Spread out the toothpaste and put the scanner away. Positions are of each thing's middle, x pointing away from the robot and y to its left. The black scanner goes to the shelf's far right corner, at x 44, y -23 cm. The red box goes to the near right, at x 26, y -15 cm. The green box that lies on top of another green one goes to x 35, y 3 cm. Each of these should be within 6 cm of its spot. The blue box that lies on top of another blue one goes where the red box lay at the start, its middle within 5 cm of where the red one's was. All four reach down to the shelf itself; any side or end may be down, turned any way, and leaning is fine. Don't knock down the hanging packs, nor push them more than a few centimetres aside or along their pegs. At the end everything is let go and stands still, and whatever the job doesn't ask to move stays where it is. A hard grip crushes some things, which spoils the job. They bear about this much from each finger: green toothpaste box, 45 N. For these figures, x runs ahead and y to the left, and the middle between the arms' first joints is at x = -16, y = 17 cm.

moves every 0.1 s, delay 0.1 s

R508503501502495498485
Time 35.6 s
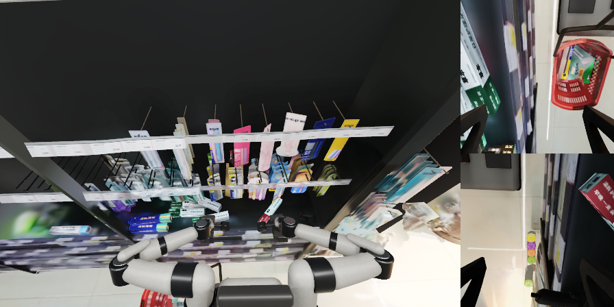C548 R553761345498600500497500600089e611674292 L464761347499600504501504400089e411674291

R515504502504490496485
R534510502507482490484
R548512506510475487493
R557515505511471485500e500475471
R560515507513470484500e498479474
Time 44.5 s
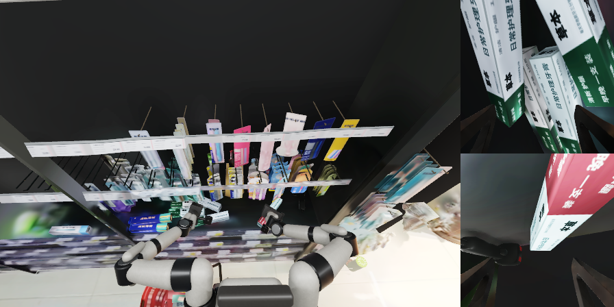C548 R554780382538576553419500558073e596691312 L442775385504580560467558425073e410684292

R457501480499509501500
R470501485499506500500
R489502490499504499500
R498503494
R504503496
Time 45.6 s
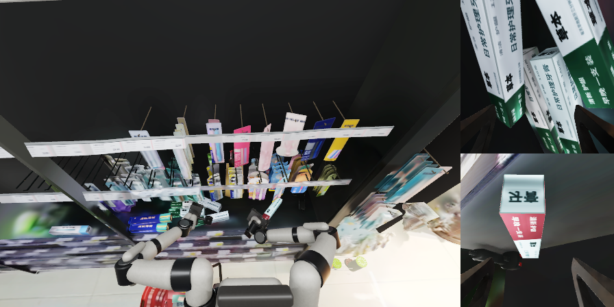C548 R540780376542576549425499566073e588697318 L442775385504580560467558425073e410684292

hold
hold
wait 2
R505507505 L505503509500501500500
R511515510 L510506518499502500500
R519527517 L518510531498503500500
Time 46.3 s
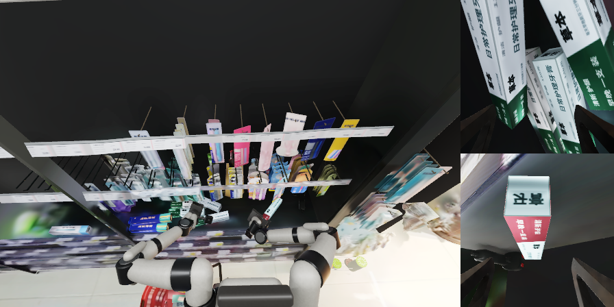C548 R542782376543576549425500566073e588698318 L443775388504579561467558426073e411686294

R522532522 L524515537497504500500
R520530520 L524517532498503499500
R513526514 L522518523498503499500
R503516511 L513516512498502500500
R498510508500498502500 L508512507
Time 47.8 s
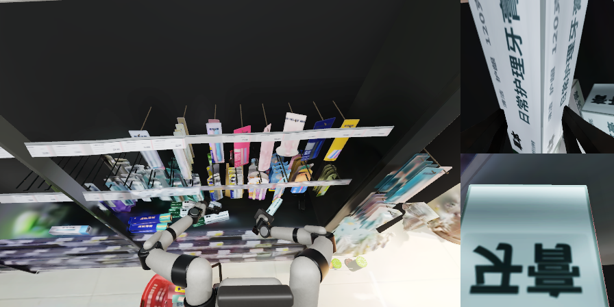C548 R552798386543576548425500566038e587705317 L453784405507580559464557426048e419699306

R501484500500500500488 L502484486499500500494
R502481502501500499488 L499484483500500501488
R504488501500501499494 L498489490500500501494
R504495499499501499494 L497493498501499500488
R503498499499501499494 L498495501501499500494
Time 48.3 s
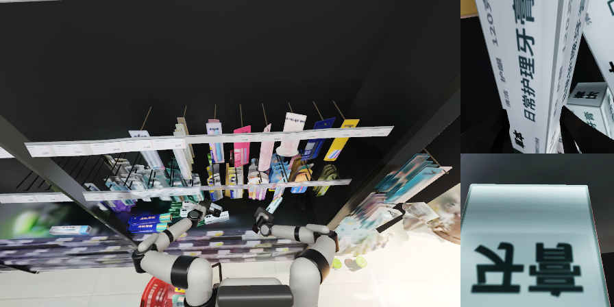C548 R552793386541577549425499566035e589702317 L455781398508581558463556426045e416695303

R503498499500500499504 L498495501501499500494
R503497500 L500495501501500500494
R502497500 L500496501500500500504
R502498500 L500496501
L500497501
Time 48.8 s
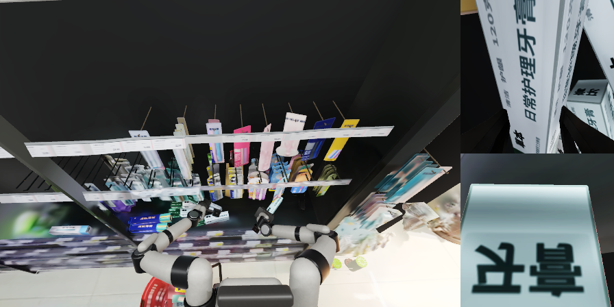C548 R552792386542577549425499566035e589702317 L454780399507581558463556426044e416694303

hold
hold
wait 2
R504500497500505500500 L504501499
R507500495500509500500 L509501498500499500500
R514501489500518500500 L519502496500497500500
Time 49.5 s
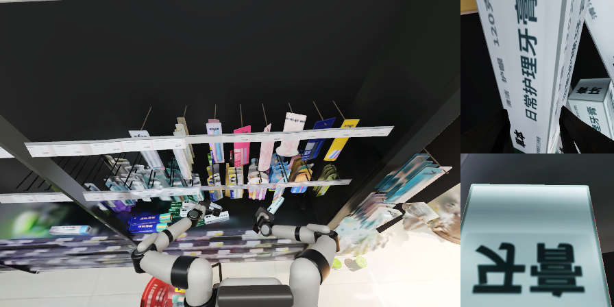C548 R554791386544576547427500569035e589702317 L454779399507581558464556426044e416694303

R520503483499525500500 L526504494500496500500
R525505478499530501500 L536504493500497499500
R529502479500533501500 L536503494501497499500
R538502483500532501500 L534504493500497500500
R543503486500530501500e498496503 L535505493500497500500
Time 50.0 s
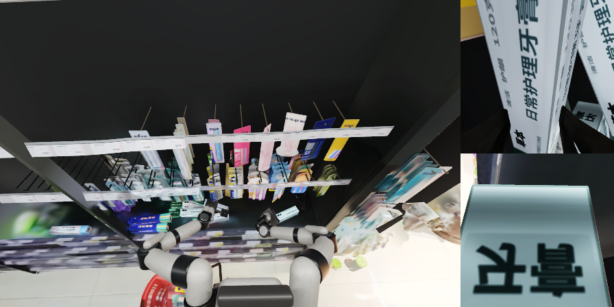C548 R567792376561576521467501594035e588705317 L465780396501581559469557424043e419698306

R541505493501524500500e497494504 L536504493500497499500
R536504501502517499500 L537503495500496499500
R517508506502508500500 L536502497500496499500
R508512505501504500500 L537502500500497499500
R501512502e492503504 L535502502500496500500
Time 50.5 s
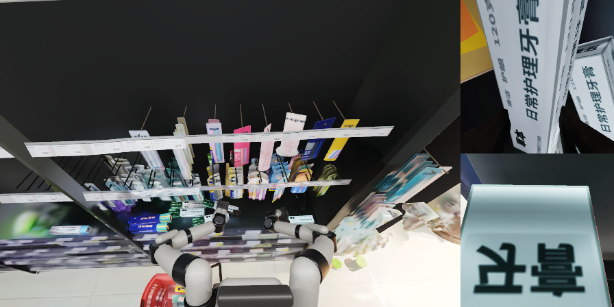C548 R584794374565576500500500600035e587704317 L483780394498581559476557421043e428705313

R498511499e493500505 L533502502500496500500
R497504502501499501534 L536500502501496500504
R499500506502499500534 L536500503501496500500
R500500503501499500523 L536501503500496500500
R500501502501499500505 L536499503500496499500
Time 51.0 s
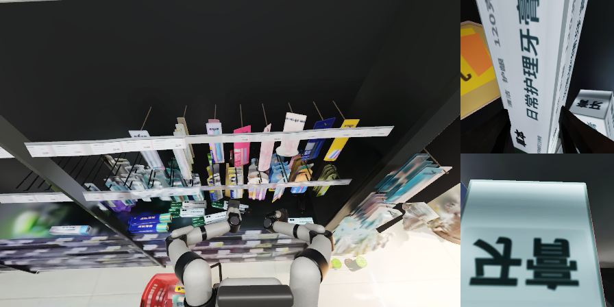C548 R583797373565576499500502600065e586705318 L496781395492581558481556419043e440710319

R499495503 L536499502500496500500
R498490503e497487505 L536499503501496500500
R500479499e501476504 L536499502501497500500
R499471498 L536498502501496499500
R506468486 L536502501500496499500
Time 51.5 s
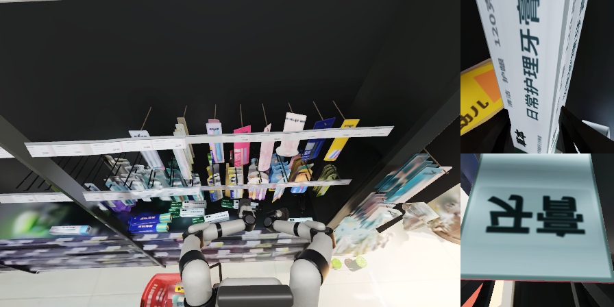C548 R582790373564577501498500600067e586699319 L513781398487580558488557419043e456714324

R511483484 L524502500
R512497488 L512502498
R504502497 L502501499
R500502497
R500502497
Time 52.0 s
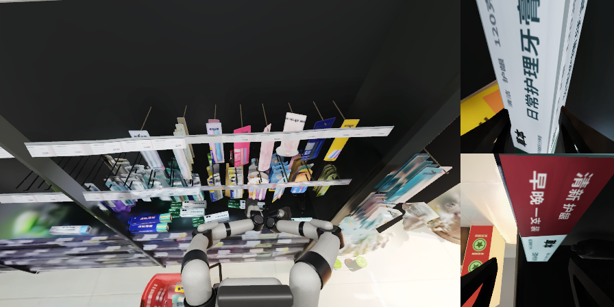C548 R585785370565576502498499600067e590693317 L520781397488581557489556418042e464715326

R500502497
R500502497
R500502498
R500502498
R500501498
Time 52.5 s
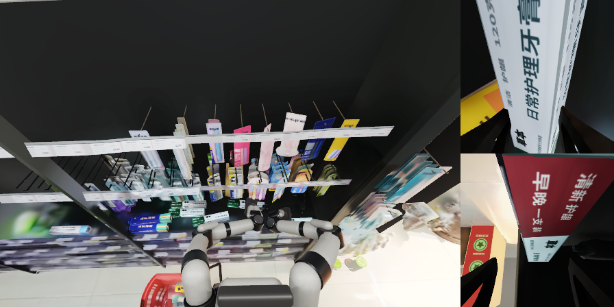C548 R585785370565576501499500600067e591693317 L520781397487581558489557418042e464715326

hold
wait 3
R507495491500500504500
R515490482500501507500
R532483469501501511500 L506501500
R541477461502501515500 L512503500500499500500
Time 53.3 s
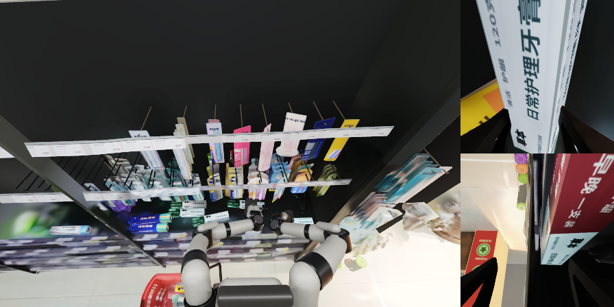C548 R589783362557582499499501600067e598687307 L519782398486581558489557418042e467716325

R550478449502501517500 L528506499500497500500
R553480446502502517500 L543507498500497499500
R544484455501502513500 L553507498500498498500
R534486467501502509500 L555507498501498498500
R515491488502500505500 L549508499501498498500
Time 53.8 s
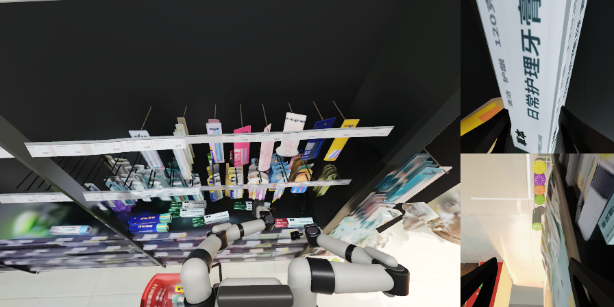C548 R608776339534594497501502600067e613669281 L532787398481581556494556417042e482717324

R505494500 L545510497
R499496508503499500500 L531509497
R498497508503499500500 L520510497501501498500
R498497508503499500500 L511508499
R499498505 L508506499
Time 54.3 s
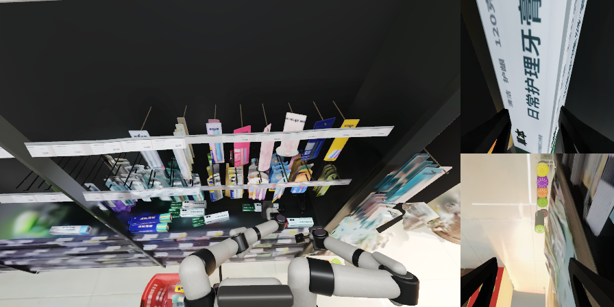C548 R610775336531595498501502600067e613665276 L543793398480581556498556417042e501716320

R500499503 L509500501500502499535
R500499502 L508498500500502499535
L506499500500502499524e498504499
L505499500500501499505
L503501499
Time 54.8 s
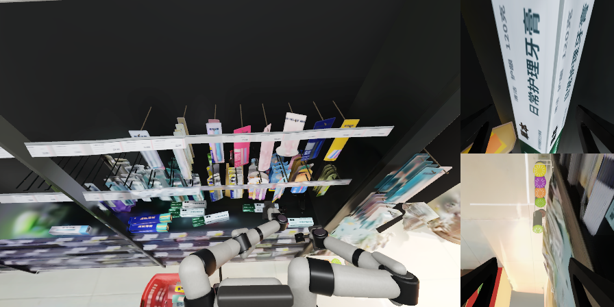C548 R610774337531595499501501600067e613665276 L546792398481580557497558418075e504716320

L501503498
L502501499
hold
hold
L502499501
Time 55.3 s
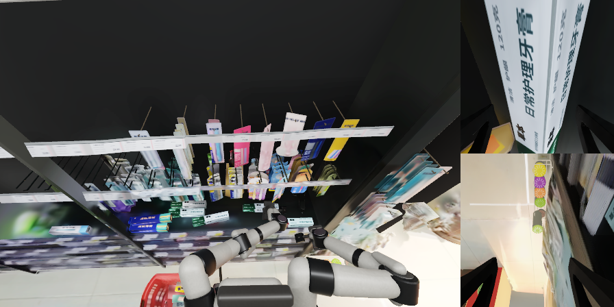C548 R610774337531595499501501600067e613665276 L546793398481580556497557418075e503716319

L501499501
hold
hold
hold
hold
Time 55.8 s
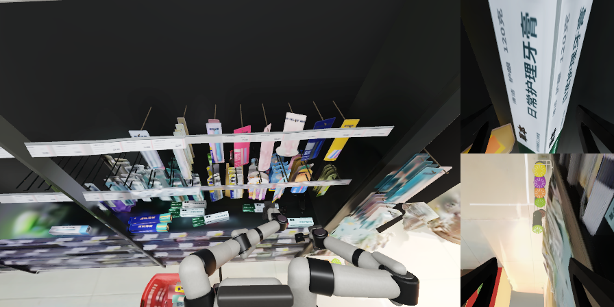C548 R610774337531595499501501600068e613665276 L546793398481580556497557418075e503716319

L501496497
L501493495
L499487485
L495482477
L482484471
L466486473501499500500
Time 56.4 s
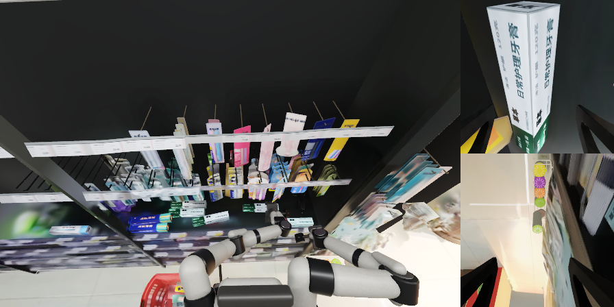C548 R610774337531595499501501600067e613665276 L549787389483581556497556418075e495719320

L443494480500498500500
L429498487
L421498491500497501500
L422498489
L422497490500497500500
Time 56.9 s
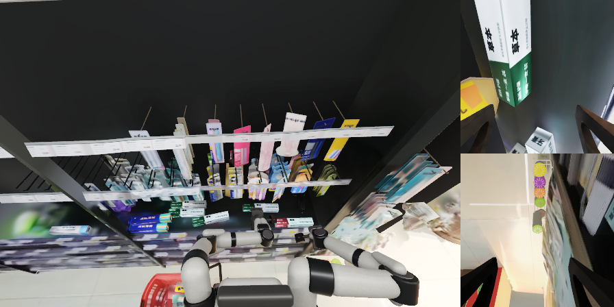C548 R610774337531595499501501600067e613665276 L524783378486582555498556417075e464721321

L421496492500496500500
L423495493501497500500
L425496493501499500500
L425498490500499500500
L424497491500498499500
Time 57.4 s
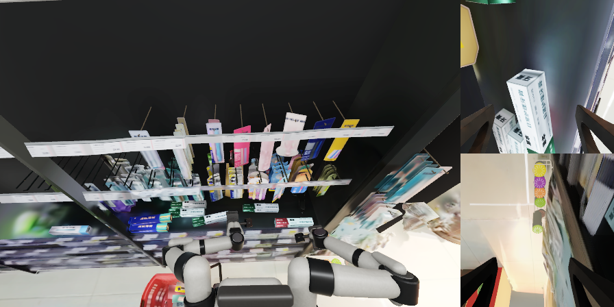C548 R610774337531595499501501600067e613665276 L485780372487583554502555416075e429715306

L424497490
L424500487499498500500
L425500486
L426499486499499500500
L428499485499499499500
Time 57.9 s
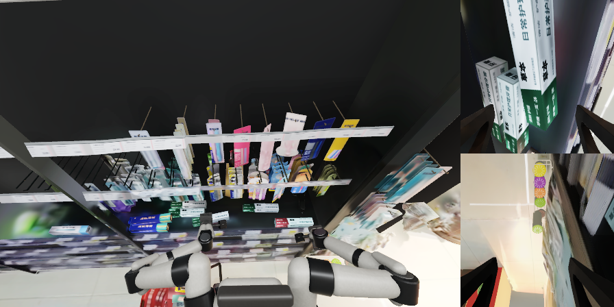C548 R610774337531595499501501600067e613665276 L454778369489584554506555416075e409703287

L426498486
L427498486499499500500
L423496490
L422492494500498501500
L425489497
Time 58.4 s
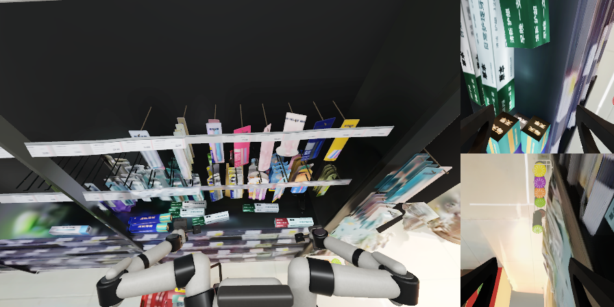C548 R610774337531595499501501600068e613665276 L416778361492585551509552415075e404677278

L426489497501499500500
L427492494
L431492495501499499500
L435492496501498499500
L452493498
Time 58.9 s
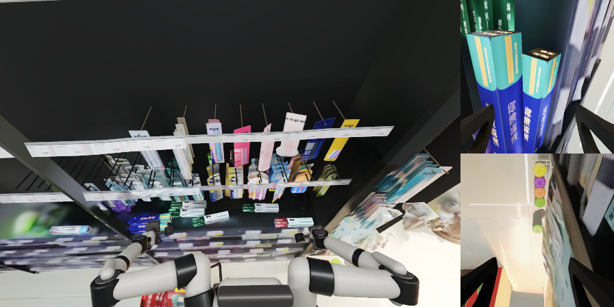C548 R610774337531595499501501600068e613665276 L385775358493585551511552415075e405669277

L468496499
L491501500
L497501501
hold
hold
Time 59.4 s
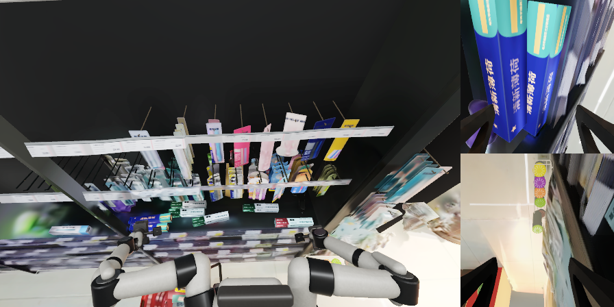C548 R610774337531595499501501600068e613665276 L373773357491585552512552416075e405671277

hold
L500499502
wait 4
L500504509500501499500
L499507518
L500512531500503500500
L501518538499504500500
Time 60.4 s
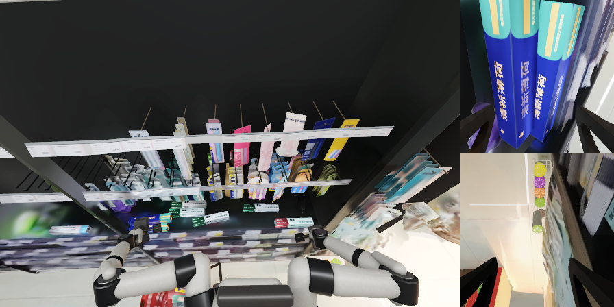C548 R610774337531595499501501600068e613665276 L372774365493585552510552415075e404677279

L502520534500503499500
L505521525
L504517513
L503512508
L501505505500501500494
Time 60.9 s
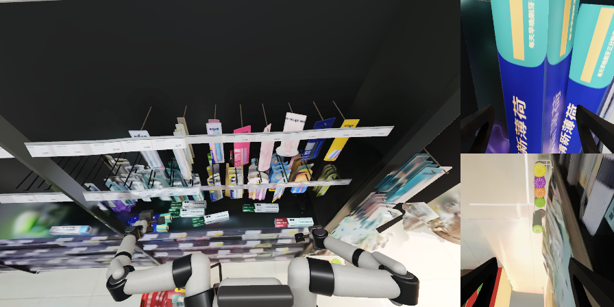C548 R610774337531595499501501600068e613665276 L372782376495585552509552415075e404692283

L499503502500501501494
L500503500500501501488
L500502500500501500488
L499501500500500500488
L499501500500500501488
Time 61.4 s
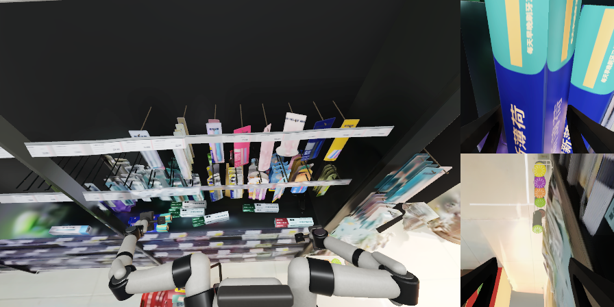C548 R610774337531595499501501600068e613665276 L372783377496585552508552415057e404694284

L499501500500500501488
L500501500500500501488
L501493499500500501488
L501484497500500501488
L503478496500500500494
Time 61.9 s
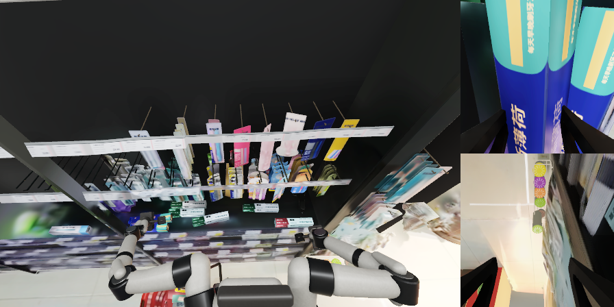C548 R610774337531595499501501600068e613665276 L373783377496586552508552415044e404693283

L499473498501500501488
L496478503502500502494
L495485505503499502488
L497493504502499501494
L499495503501500500494
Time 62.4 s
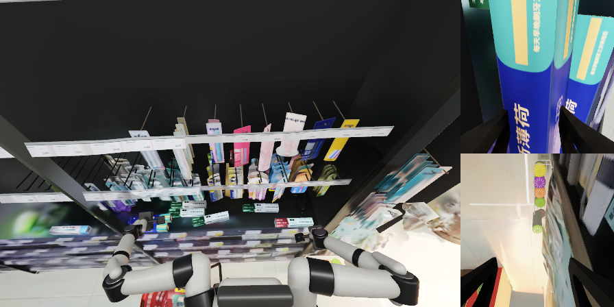C548 R610774337531595499501501600068e613665276 L374777375496586551508551414042e403686282

L498496502501500500494
L499495502501500500504
L499496502
L499496502
L499498501
hold
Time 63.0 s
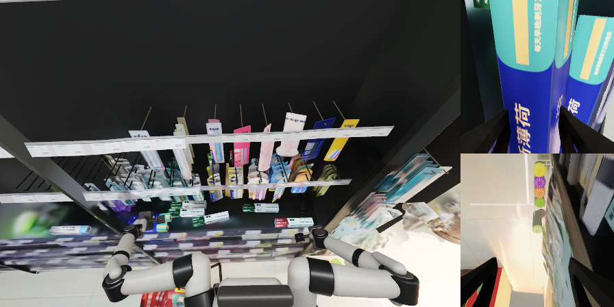C548 R610774337531595499501501600068e613665276 L374777375496586551508551414042e403686282

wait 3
L509499501
L519499501
L541499503
L555501503501501500500
L567499504
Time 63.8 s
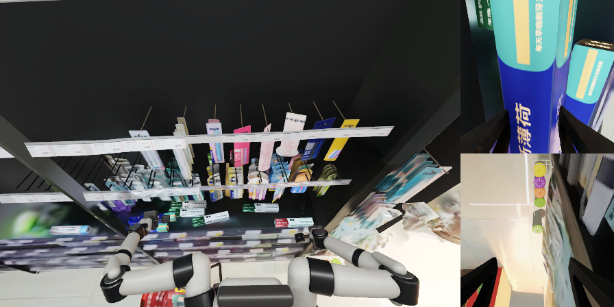C548 R610774337531595499501501600068e613665276 L384776376496586551508551414041e404683282

L567497505
L568497505501501501500
L568498506
L573500505501503499500
L575501503500503499500
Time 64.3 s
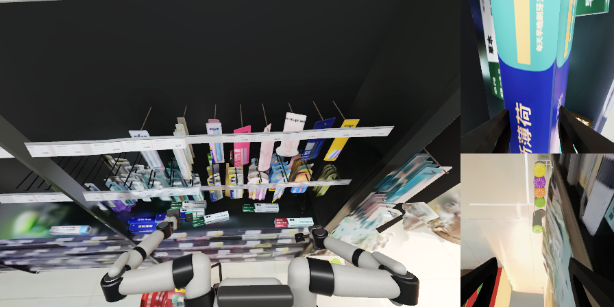C548 R610774337531595499501501600068e613665276 L420775378496585552506552415041e405685283

L574501503500502499504
L576500505
L576500505500502499500
L577500505
L578498505501503498500
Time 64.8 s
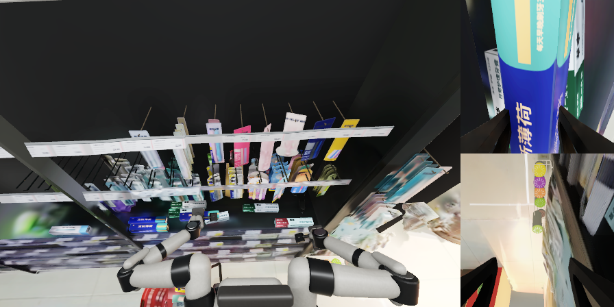C548 R610774337531595499501501600068e613665276 L453777379495586550503550414040e411699292

L578497506502503498500
L575498507
L574498506501501499500
L577496506501502498500
L577495506501503498500
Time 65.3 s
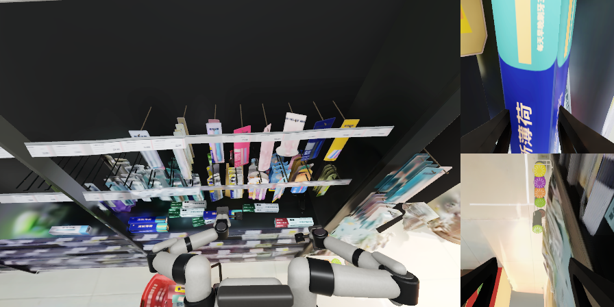C548 R610774337531595499501501600068e613665276 L488778381498586551501551414040e428713308

L576497505
L576498503
L574501501
L572503500501502499500
L567508499
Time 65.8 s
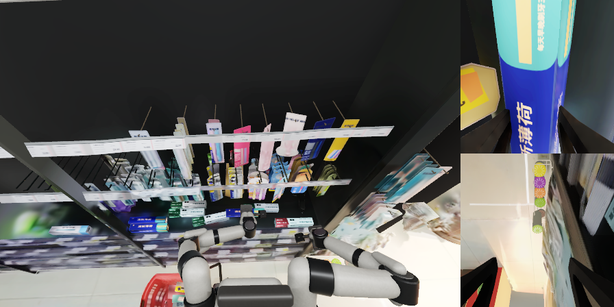C548 R610774337531595499501501600068e613665276 L518780384498586552500552414040e452719320

L566511496
L564514494
L565512495
L556510496501502498500
L547509496501502497500
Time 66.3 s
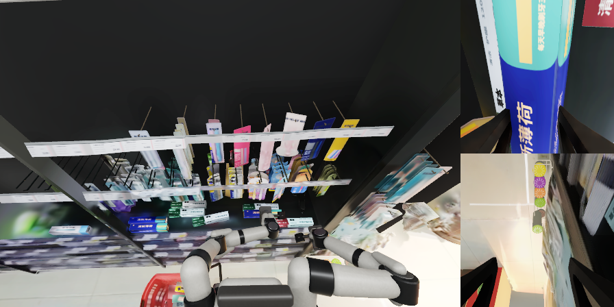C548 R610774337531595499501501600068e613665276 L545788385497586551499551414039e479724321

L528510498
L515511498501500499504
L509508497
L508504499
L508502498
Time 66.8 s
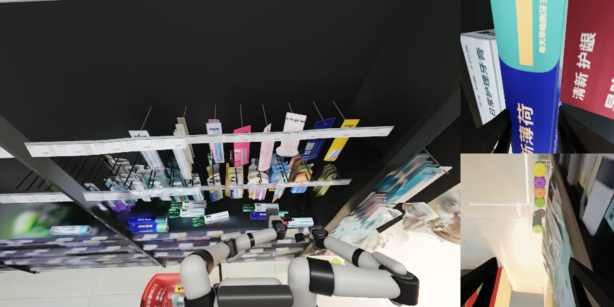C548 R610774337531595499501501600068e613665276 L554793385499585552499552415039e490725318

L505501497
L504501497500501499536
L504501497499501499536
L504500497499501499525
L504499497500500499506
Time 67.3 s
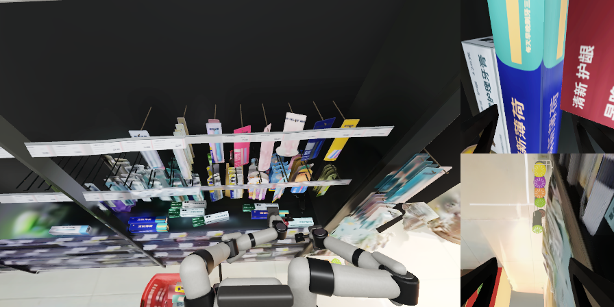C548 R610774337531595499501501600068e613665276 L555793385499585552498552415071e491726318

L503499498
L502500498
hold
hold
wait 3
L500497498500500499500
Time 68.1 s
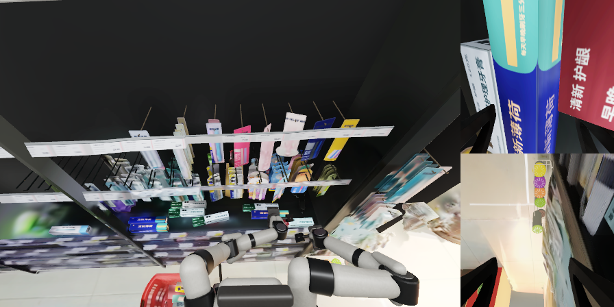C548 R610774337531595499501501600068e613665276 L555793384500586552499552414073e490726318

L500494496500500498500
L499488488500500493500
L496486479500500490500
L487484468499499486500
L481484460499499483500
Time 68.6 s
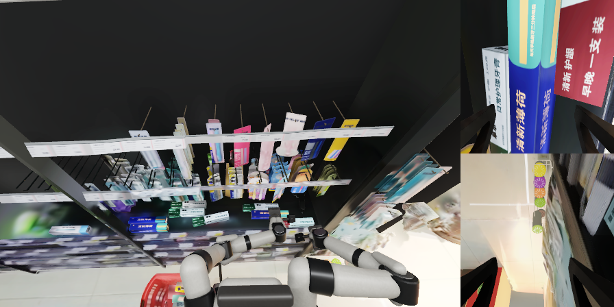C548 R610774337531595499501501600068e613665276 L558785378513584553505553415074e481730316

L466484458499499484500
L456485458498500486500
L452484462498499488500
L454485465499499490500
L466490474499500493500
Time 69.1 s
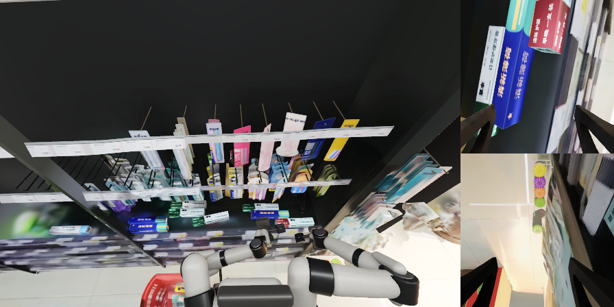C548 R610774337531595499501501600068e613665276 L541772356538576552522548415074e453740302

L477494483499500496500
L488499493
L496499499
L499501501
L499500502
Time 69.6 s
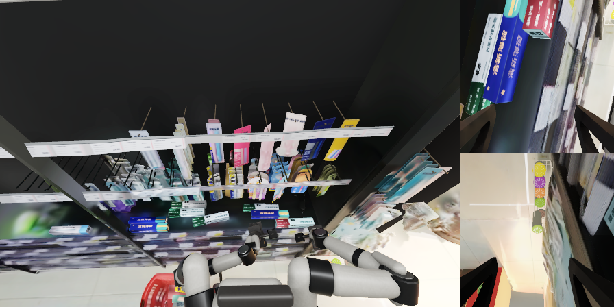C548 R610774337531595499501501600068e613665276 L535770352540576551523546414074e443741295

L499500502
L499500502
hold
hold
hold
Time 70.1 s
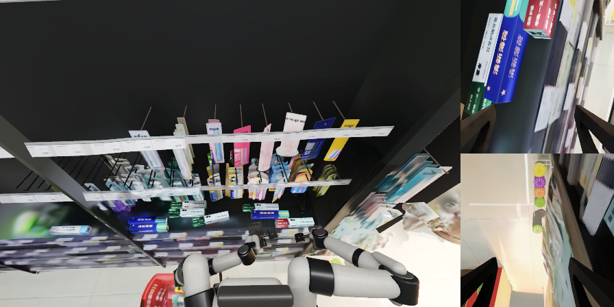C548 R610774337531595499501501600068e613665276 L535770352540576552523546414074e443741295

hold
hold
hold
hold
hold
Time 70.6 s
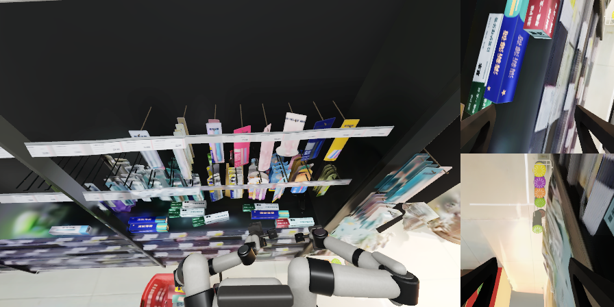C548 R610774337531595499501501600068e613665276 L535770352540575552523546414074e443740295

done
